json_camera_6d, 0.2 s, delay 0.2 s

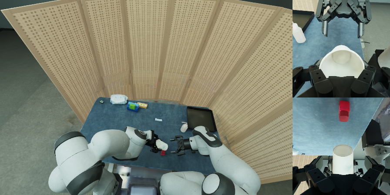R 198 383 946, -84 30 44, -7 75 -66, 85. L 112 377 954, 79 45 41, -5 73 -69, 65. Camera 1148, 3 -66 -75
{"right": {"position": [0.198, 0.383, 0.946], "rotation": [0.531, 0.587, 0.611, -0.074, 0.751, -0.656], "gripper": 0.085}, "left": {"position": [0.112, 0.377, 0.954], "rotation": [0.610, -0.520, -0.598, -0.054, 0.725, -0.686], "gripper": 0.065}}

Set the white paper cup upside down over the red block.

{"right": {"position": [0.197, 0.386, 0.953], "rotation": [0.467, 0.605, 0.644, -0.057, 0.748, -0.661], "gripper": 0.085}, "left": {"position": [0.112, 0.378, 0.951], "rotation": [0.530, -0.542, -0.652, -0.055, 0.745, -0.664], "gripper": 0.065}}
